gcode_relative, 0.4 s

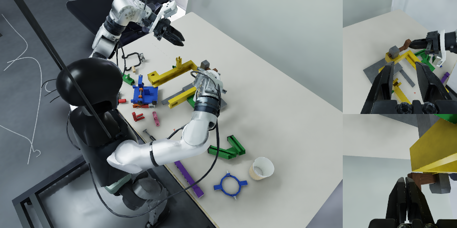R 421 -73 240, 71 26 -66, -28 96 7, 0. L 370 65 345, 49 -72 -49, -73 -65 22, 30. Camera -35 -357 824, 34 40 -85, 76 -65 0

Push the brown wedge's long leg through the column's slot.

T1 G91 G1 X1.8 Y9.1 Z1.4 A-0.8 B0.4 C0.7 S0.0
T2 G91 G1 X0.0 Y0.0 Z0.0 A0.0 B0.0 C0.0 S30.7
